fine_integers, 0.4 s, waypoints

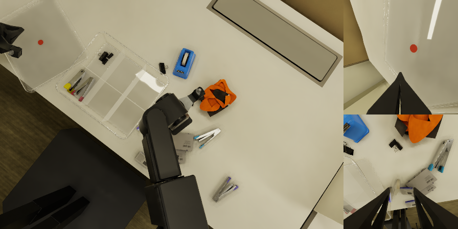R 500 -186 93, 3 -1 -100, -26 -96 1, 51. L 431 412 53, 70 1 -71, -71 0 -70, 0. Camera 432 -232 832, 10 7 -99, 60 -80 0
50048,-18564,9258,31044,-4158,436,5116,43093,41152,5276,-17595,17643,-7173,0

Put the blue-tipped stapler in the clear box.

51927,-26595,8801,30825,-5570,228,5788,43086,41145,5267,-17618,17634,-7189,0
